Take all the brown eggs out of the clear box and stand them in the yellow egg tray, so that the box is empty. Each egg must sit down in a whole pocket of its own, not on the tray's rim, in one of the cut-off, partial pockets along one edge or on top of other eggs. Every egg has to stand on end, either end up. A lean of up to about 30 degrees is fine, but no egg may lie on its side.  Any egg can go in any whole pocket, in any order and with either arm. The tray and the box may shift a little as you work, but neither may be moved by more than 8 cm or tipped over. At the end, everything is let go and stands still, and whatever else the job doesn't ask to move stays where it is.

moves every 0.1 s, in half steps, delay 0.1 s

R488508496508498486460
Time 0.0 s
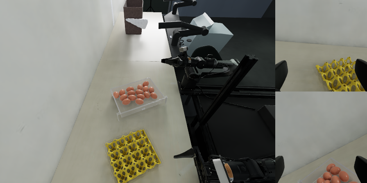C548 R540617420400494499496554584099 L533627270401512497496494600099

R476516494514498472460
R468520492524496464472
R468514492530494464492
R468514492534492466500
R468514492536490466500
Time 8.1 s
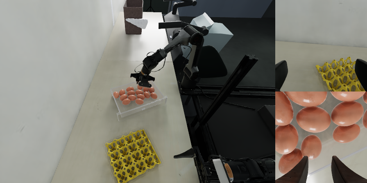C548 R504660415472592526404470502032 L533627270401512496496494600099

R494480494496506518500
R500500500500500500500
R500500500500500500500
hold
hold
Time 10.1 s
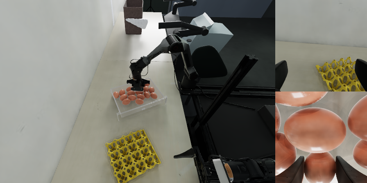C548 R504677420512596524401509514042 L533627270401512496496494600099

R502466494500502512490
R502450492504504524490
R496442490510506534490
R494444488512508540490
R492446490512508542490
R492448490508510544490
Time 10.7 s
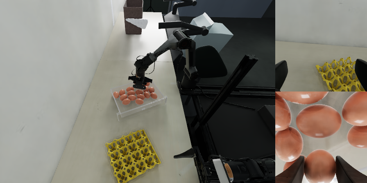C548 R505668418496595530402490518042 L533627270401512496496494600099

R492450490504510546490
R492450486500508546490
R492450484496508546490
R492464488496504534490
R492480494498502520490
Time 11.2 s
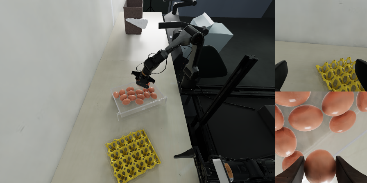C548 R504659416471590532410463523042 L533627270401512496496494600099

R494490496498500510490
R496492496498500506490
R496492496498500506490
R496492496498500506490
R496494498
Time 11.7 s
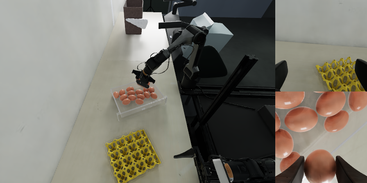C548 R504658416469589532411461524042 L533627270401512496496494600099

R498496498
hold
hold
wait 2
R502492472498490504490
R502484442498482508490
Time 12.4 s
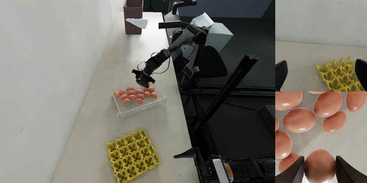C548 R504658415467589531411460523042 L533627270401512496496494600099

R502484444498482506490
R502484438496482508490
R503484432496480508490
R503480420496478510490
R502486442496484508490
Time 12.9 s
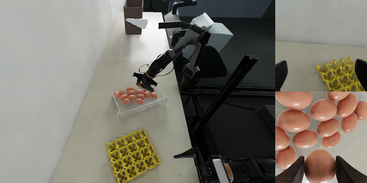C548 R505654399457588523411454509042 L533627270401512496496494600099

R500486442496486508490
R501484432494484508490
R501482416494480510490
R496482438494486508490
R494484436494486510490
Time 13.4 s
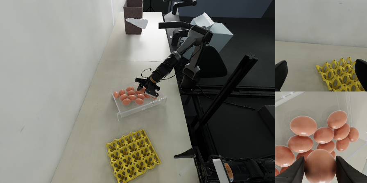C548 R506652386451586515413451500042 L533627270401512496496494600099

R497486428494484508490
R497484414492482510490
R496490436494488506490
R496496436494488506490
R499498428494488506490
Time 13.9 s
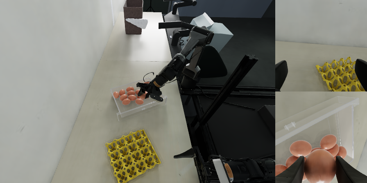C548 R506649372445583506416446493042 L533627270401512496496494600099

R499498412492484506490
R496498434494488504490
R496498434494490506490
R499500426492490506490
R501500412490488506490
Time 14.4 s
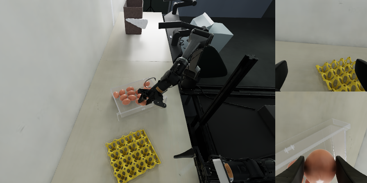C548 R507648357442581496420442489042 L533627270401512496496494600099

R498500434494490504490
R498500434492492504490
R499502426492492506490
R499502412488490506490
R498502434492492504490
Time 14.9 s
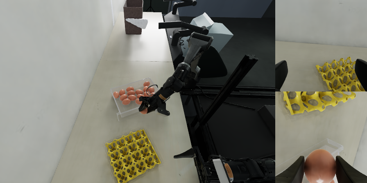C548 R507648344439579488422438487042 L533627270401512496496494600099

R498500434490492504490
R499500426488492506490
R499500416486492506490
R501500432490494506490
R500500442492496504490
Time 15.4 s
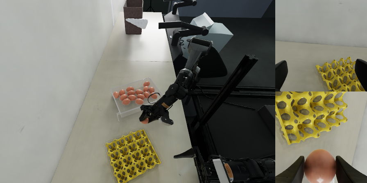C548 R508648329438575478426434487042 L533627270401512496496494600099

R498500450492496504490
R498500454492496502490
R498502458492496502490
R498502464494498502490
R498502468
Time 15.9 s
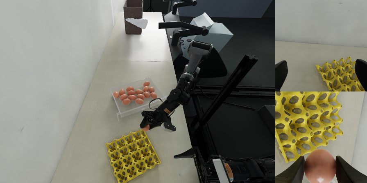C548 R509648322437573474427433488042 L533627270401512496496494600099

R498502472496498502490
R496502476
R496502478496500502490
R496500476496498502490
R498502480
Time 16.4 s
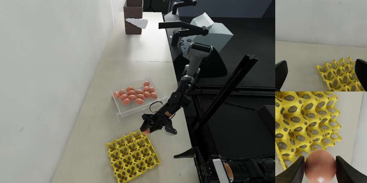C548 R509648318436572472428432489042 L533627270401512496496494600099

R496502486
R496502490
R496502492
R496502492
R496502492
R498502494
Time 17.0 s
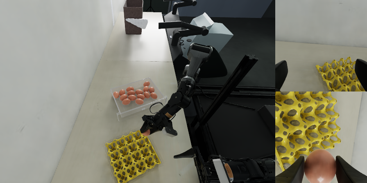C548 R509648317436571471428431489042 L533627270401512496496494600099

hold
hold
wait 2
R484502476486504502490
R468504454474508504490
R460504440460510502490
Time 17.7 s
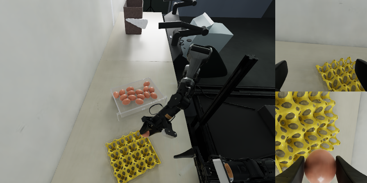C548 R506649311435568466429430497042 L533627270401512496496494600099

R456504438456510500490
R452502440454510494490
R452502442454508492490
R454502444454506488490
R456502444454504484490
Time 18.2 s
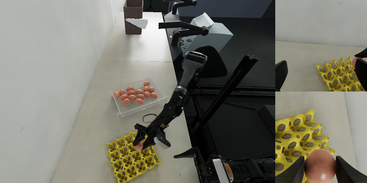C548 R498651297436557449426437523042 L533627270401512496496494600099

R456500446456504482490
R458500448456502480490
R460500450456500478490
R462502452458500476490
R462506456458498476490
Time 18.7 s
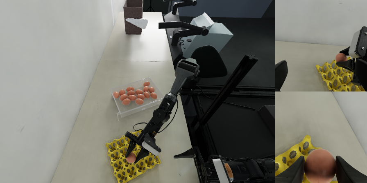C548 R490653285444548433418459539042 L533627270401512496496494600099

R464510458458498476490
R466516460458498476490
R468520464456498476490
R472526470460496478490
R476526476464496480490
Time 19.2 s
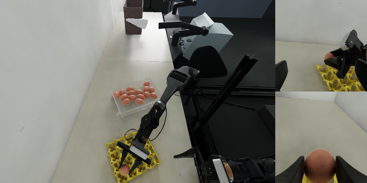C548 R485658277453538421412484545042 L533627270401512496496494600099

R480520484472496482490
R484514490480496486490
R488510494486498490490
R490508496492498496490
R490508498
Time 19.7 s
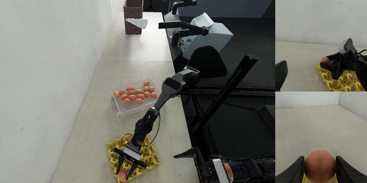C548 R483665274458532415410498544042 L533627270401512496496494600099

R490506500496500498490
R490506502
R490506502
R490504502
R490498504
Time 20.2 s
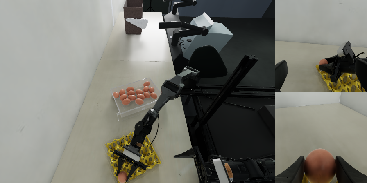C548 R483668273459532415410499543042 L533627270401512496496494600099

R492494504
R492490504
R492490504
R492490504
R492492504
R494492504
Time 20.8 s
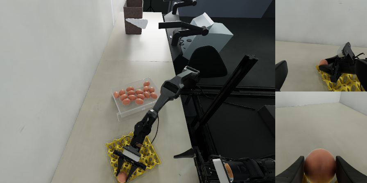C548 R482668273459532415410500543042 L533627270401512496496494600099

R498494502
R500494500
R500496498
hold
hold
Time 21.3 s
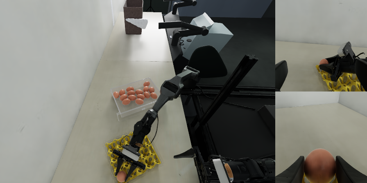C548 R482667273458531415410500544042 L533627270401512496496494600099

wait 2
R500498500500500500514
R502498500500500500513
R502496500500500500508
R502496500
R504480508504504500500
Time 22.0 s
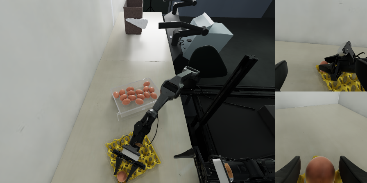C548 R482666273458531414410500544053 L533627270401512496496494600099

R506466514506508498500
R510454528514518498500
R512452540522526496500
R516460550528530496500
R518468556530532496500
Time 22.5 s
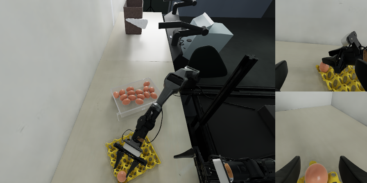C548 R483655279449537422415496553053 L533627270401512496496494600099

R518478560530534496500
R518484564528536496500
R512496546520526498500
R506506528514514500500
R502516514508506498500
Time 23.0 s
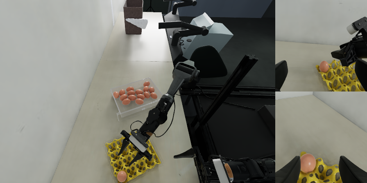C548 R486647287437547438426488566053 L533627270401512496496494600099

R500520514506504498500
R500518512506504498500
R500518510506504498500
R500510508
R500508504
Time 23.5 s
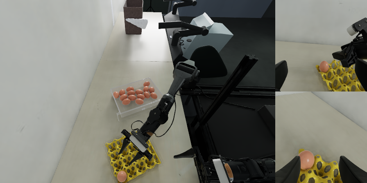C548 R486649288437549440427487567053 L533627270401512496496494600099

R502506502
hold
hold
hold
hold
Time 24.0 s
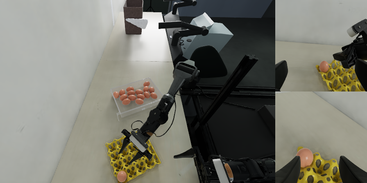C548 R486650289437550441427487567053 L533627270401512496496494600099

R502502530504506496500
R506506560510510492500
R504504556508510494500
R500502564510512494500
R499502574510516492500
R499506588514518490500
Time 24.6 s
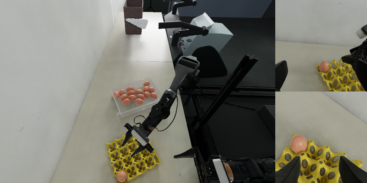C548 R489651301436558450431485571053 L533627270401512496496494600099

R499506594514520490500
R501508596514520490500
R501508594514518490500
R501508592514518488500
R503508592514520488500
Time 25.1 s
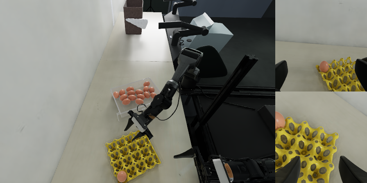C548 R490652320435567465440482578053 L533627270401512496496494600099

R503508594514520488500
R502506564510514492500
R502506564510514490500
R503508572510516488500
R505508588512520486500
